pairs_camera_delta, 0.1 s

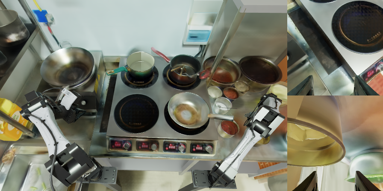R 777 206 1029, 41 80 45, 69 -59 43, 44. L -307 66 779, 44 -5 90, 79 49 -36, 48. Camera 1083, -1 -57 -82

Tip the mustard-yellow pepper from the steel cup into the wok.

R: position x=+4 y=+7 z=+6 rotation rx=-0.1 ry=+0.4 rz=-0.2 grip=+1 | L: position x=+0 y=+0 z=+0 grip=-1
